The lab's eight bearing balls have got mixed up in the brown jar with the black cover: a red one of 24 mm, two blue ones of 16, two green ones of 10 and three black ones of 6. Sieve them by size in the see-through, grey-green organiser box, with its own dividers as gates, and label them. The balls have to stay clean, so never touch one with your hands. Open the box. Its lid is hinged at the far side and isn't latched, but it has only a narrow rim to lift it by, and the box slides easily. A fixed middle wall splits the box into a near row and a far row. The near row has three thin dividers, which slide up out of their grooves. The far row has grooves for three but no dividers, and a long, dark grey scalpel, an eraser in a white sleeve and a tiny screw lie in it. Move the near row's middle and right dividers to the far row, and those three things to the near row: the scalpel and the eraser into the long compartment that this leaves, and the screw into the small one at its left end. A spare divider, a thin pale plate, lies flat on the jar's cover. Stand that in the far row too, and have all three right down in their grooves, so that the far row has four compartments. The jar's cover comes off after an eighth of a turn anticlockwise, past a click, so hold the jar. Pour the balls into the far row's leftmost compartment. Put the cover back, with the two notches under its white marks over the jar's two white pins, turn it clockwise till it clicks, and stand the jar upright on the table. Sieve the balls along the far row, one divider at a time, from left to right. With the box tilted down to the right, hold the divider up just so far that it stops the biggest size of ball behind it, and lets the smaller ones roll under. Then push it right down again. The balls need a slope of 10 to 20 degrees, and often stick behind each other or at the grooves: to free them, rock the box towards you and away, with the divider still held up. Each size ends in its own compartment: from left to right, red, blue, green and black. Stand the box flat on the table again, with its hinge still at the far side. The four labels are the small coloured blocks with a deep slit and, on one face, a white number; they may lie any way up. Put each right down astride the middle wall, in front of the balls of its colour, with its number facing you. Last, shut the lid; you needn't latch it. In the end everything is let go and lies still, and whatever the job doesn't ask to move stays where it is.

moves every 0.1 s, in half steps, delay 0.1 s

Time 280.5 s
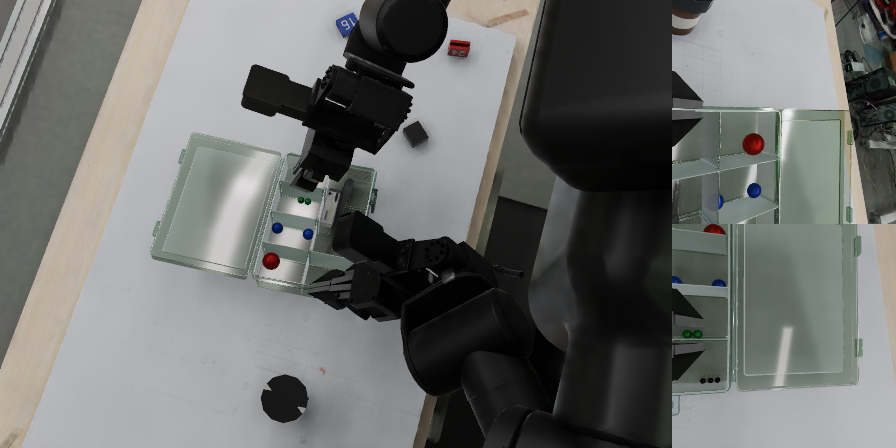C577 R488757326464591482520527594013e548663399 L494756287428569499520523595002e559690212

R499498504 L493516492510496480499
R499498504 L493516490509496485499
R498498503 L494518488510498490499
L497520488510500490499e489494479
L500520487510500490499e489494479
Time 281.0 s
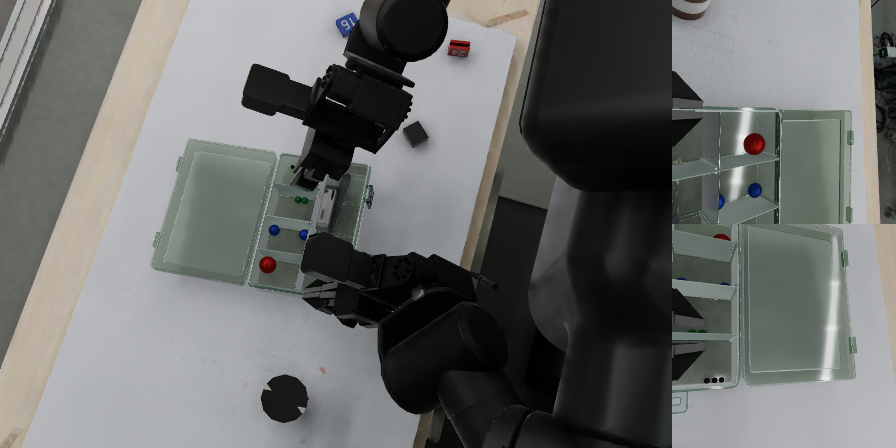C577 R488757326464591482520527594013e548663399 L493759287438579505520509598002e558689210

L496524489510500500499
L497528490510500507499
L510532490505500506499
L513526493505500504499
L511518496
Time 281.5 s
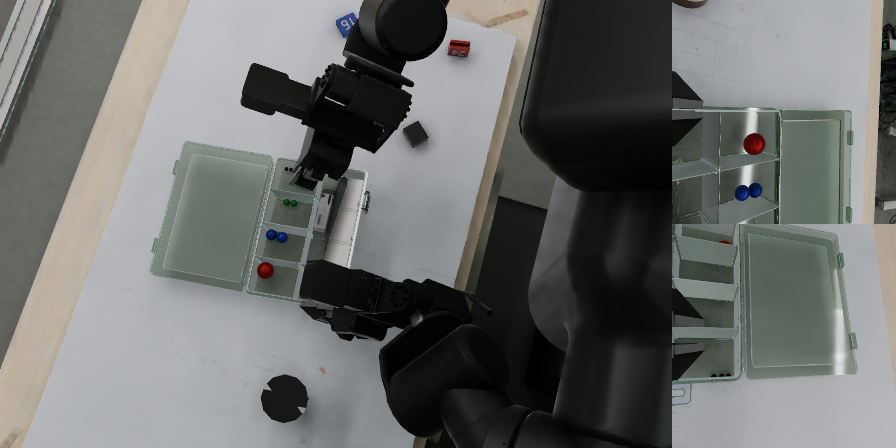C577 R488756326464591482520527594013e548663399 L492765285436576512520501598002e558688207

L508516496501502506499
L506516499501502508499
L511518499499500504499
L508514499501500506499
L508514499501500506499
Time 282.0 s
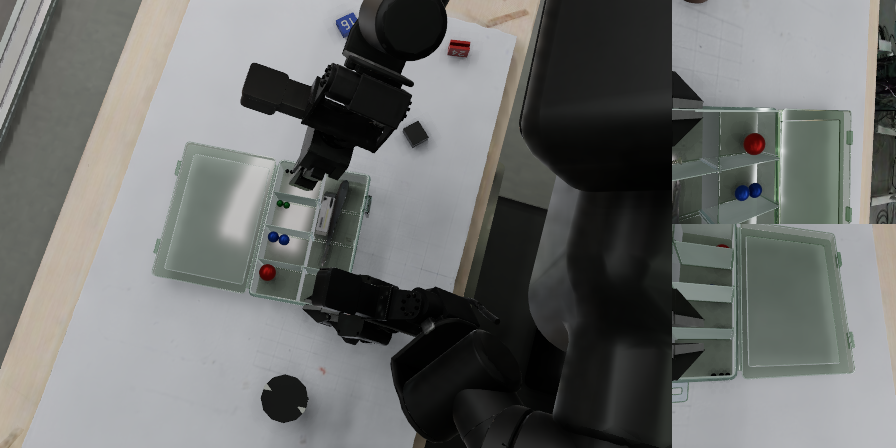C577 R488756326464591482520526594013e548663399 L492768285432572514520500598002e560688207

L508512499
L508508499
L507506498
L507506498
L507506498
L507506498
L507506498
L507506498
L507506498
L506504499
L504504498
L504504498
L504504498
L504504498
L504504498
L504502498
L504502498
hold
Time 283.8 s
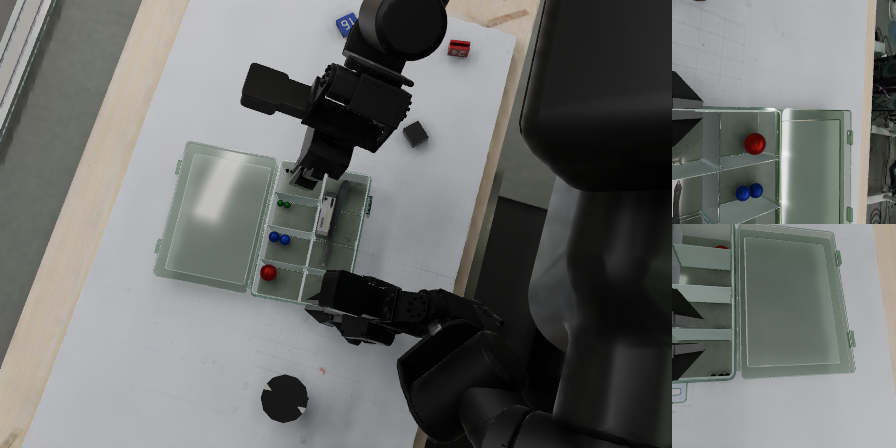C577 R488756326464591482520526594013e548663399 L493769285430570514520500598002e560688208

hold
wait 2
R500500500500500500518 L500502500500500500533
R501500498500500500518 L500500500500500500533
R501500498500500500512 L493494502502500501524
L490492503503500502507
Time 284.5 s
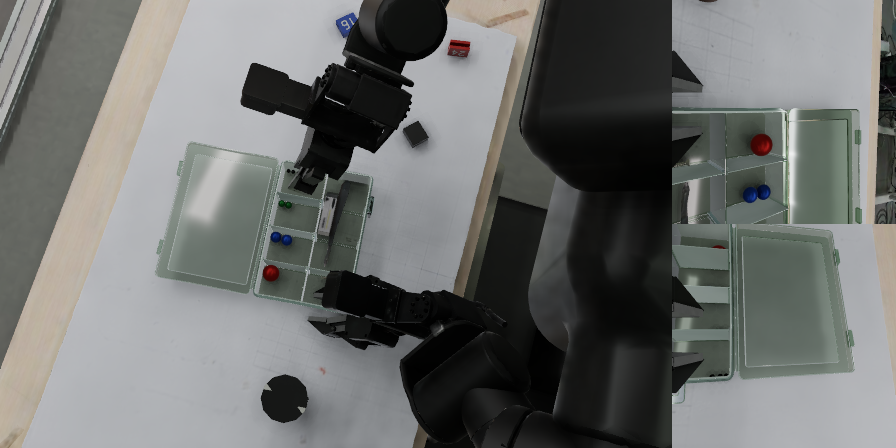C577 R488756326464591482520526594029e548663399 L494770284432572513520501598030e561688208

L489492504
L489492504
L489492504
L489492504
R501482498505492509500 L489454504
R502464497508484519500 L490420503
R505472494510482520500 L495414494502502501500
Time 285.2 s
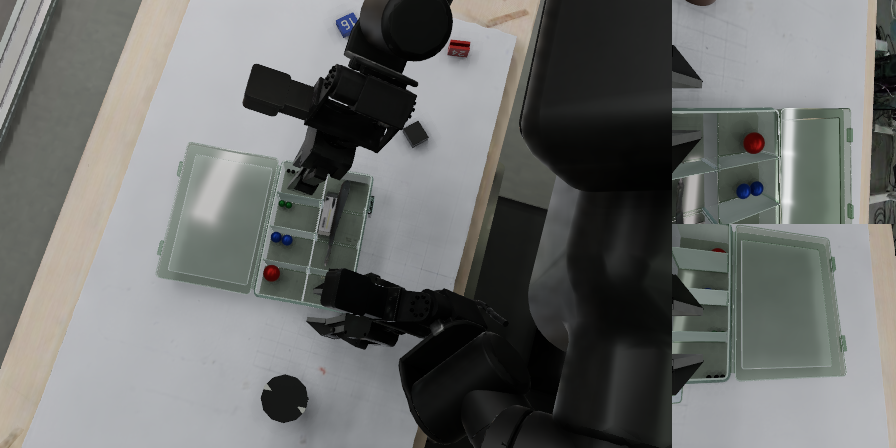C577 R488754326460590483515525596031e549662400 L494765284431571514521501598033e560687206

R505486496510484520500 L497422485
R506494495508486516500 L497436485500504500500
R508496496506486515500 L501464463500512497500
R508496496508486516500 L505486438498518496500
R510498497508486516500 L504494430494518495500
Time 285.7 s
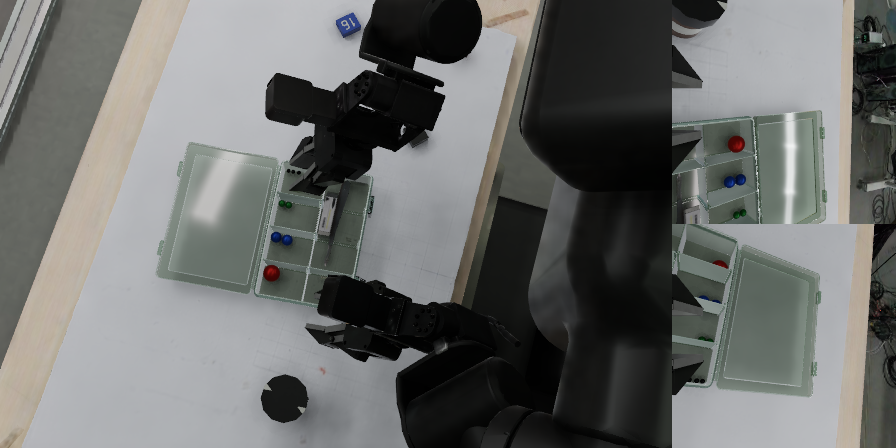C577 R488749325446582483496518598031e550662401 L495751278434573519528500596033e558680193

R508496496508486516500 L504494432495518494500
R508496496508484516500 L504494430496520495500
R508496496508484516500 L505496431495520496500
R507498498508486516500 L506496434496518495500e447428441
R506496495508486516500 L505494431496520495500e440422446
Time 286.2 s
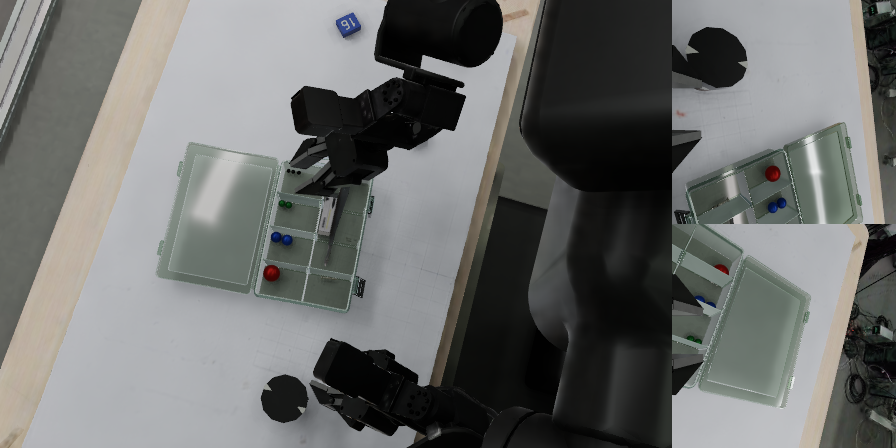C577 R488747324435574481481508598031e552662402 L497751260443578526544502590033e549664175

R508498496509486515500 L506496434495520496500
R507498498508486516500 L507496435496520495500
R504498501509486517500 L508496430496520495500
R507500500509486515500 L505498431494520495500
R507498500508486516500 L508506433495520494500
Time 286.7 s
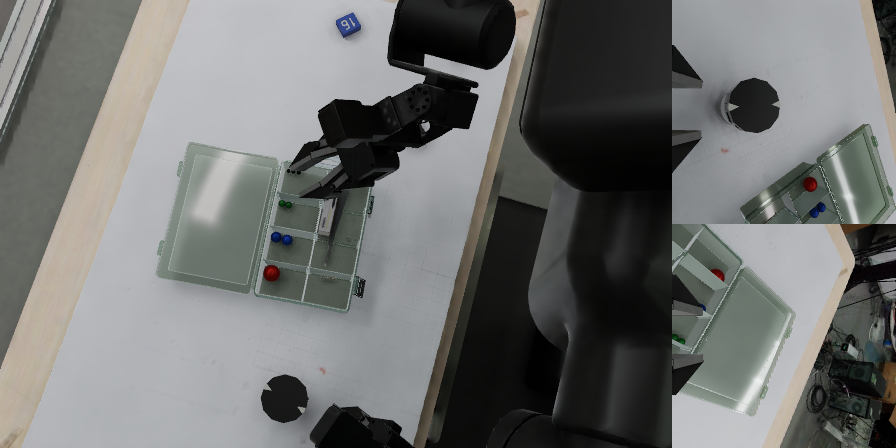C577 R489745322427564477467496594031e553662402 L500751243453582534560502580033e534645165

R506498499509484517500e513504503 L507510432495520494500
R506500499511486516500 L510512432495518494500
R506498499508486516500 L509518436496518495500
R506498499508486516500 L510528437495518494500
R507502500509488515500 L508528443496516495500
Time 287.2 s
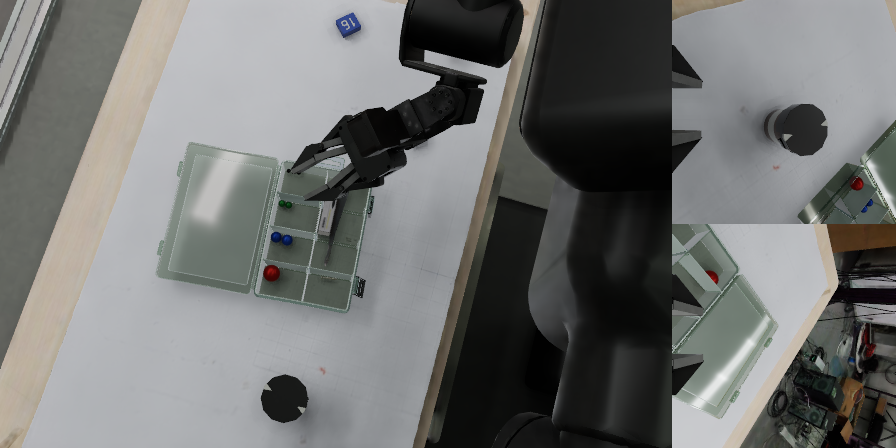C577 R490743321420552470456483588031e555663402 L502754226464585538573500568033e522633164

R504502501505492509500 L504516465498510499500
R504498498507488513500 L501506486
R505494494510480523500
R506494495513478525500 L498498503
R506496495513478525500 L498496503
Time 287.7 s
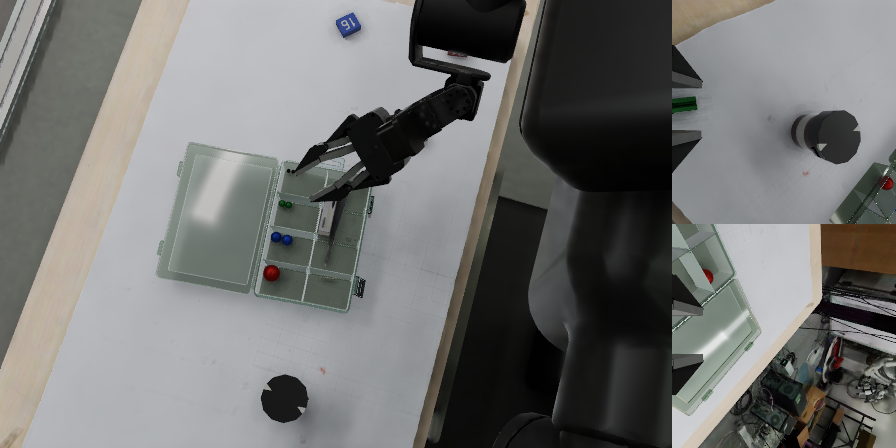C577 R491741320417541463449468580031e555663402 L503758219468587538577500564033e521632164

R504492495513478525500 L499496504
R502494497513478525500 L499498504
R502492494512478527500 L499498504
R504494495515478527500 L498498506
R504494495515478527500 L498498506
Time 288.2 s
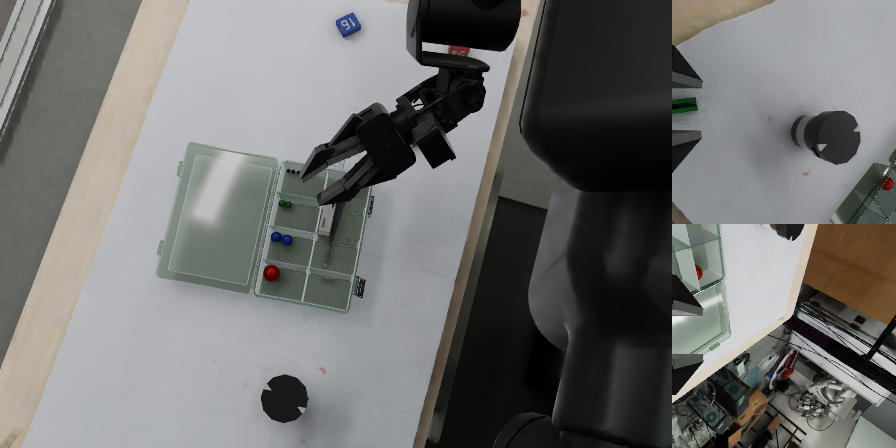C577 R492738318418525449445446563031e553663402 L503758219468587538577500564033e520632165

R502492497512478527500e498502499 L498498506
R502492497512478527500e498502499 L498498506
R501494498513480525500 L498496506
R501492496513480525500 L496496505
R502492494514478528500 L498498503
